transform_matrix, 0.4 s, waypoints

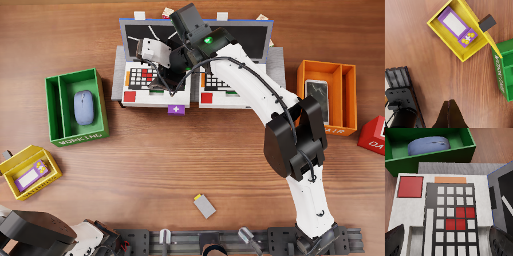R 417 133 159, 6 72 -69, 100 -5 4, 73. L 152 452 233, 4 1 -100, 99 -13 4, 0. Camera 24 27 902, 31 1 -95, -2 -100 -2
right matrix: 0.009 0.998 0.061 0.417 0.692 -0.050 0.720 0.133 0.722 0.035 -0.691 0.159; gripper: 0.073
left matrix: 0.134 0.990 0.041 0.152 0.991 -0.134 0.009 0.452 0.014 0.039 -0.999 0.233; gripper: 0.000

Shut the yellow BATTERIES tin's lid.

right matrix: 0.006 0.998 0.059 0.422 0.681 -0.048 0.731 0.132 0.732 0.036 -0.680 0.157
left matrix: 0.433 0.901 -0.029 0.191 0.901 -0.434 -0.030 0.461 -0.039 -0.013 -0.999 0.224
